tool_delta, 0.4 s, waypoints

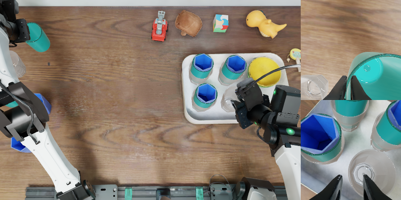R 278 749 250, -29 73 62, 87 -7 49, 24. L -432 740 488, -10 86 49, 98 2 18, 6. Camera 906, 1 95 32, 100 -1 0

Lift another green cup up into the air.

R500500500500500500500 L519499468501508501494
